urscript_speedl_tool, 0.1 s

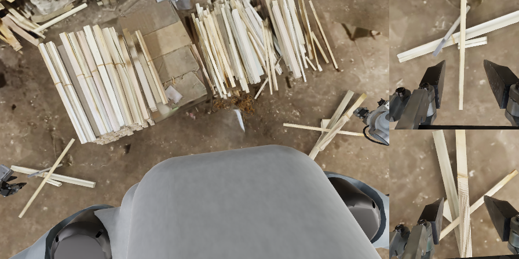R 661 1018 210, 23 93 27, 72 2 -69, 48. L -666 1002 -42, 3 99 12, 86 3 -50, 43. Camera 1206, 0 99 15, 100 0 0

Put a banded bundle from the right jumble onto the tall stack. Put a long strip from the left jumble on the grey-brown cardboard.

speedl(in_tool([-0.079, 0.004, 0.217, -0.03, -0.02, 0.07]), a=5) # right
rq_move(137) # right
speedl(in_tool([0.010, 0.010, 0.223, 0.04, -0.74, 0.02]), a=5) # left
rq_move(165) # left
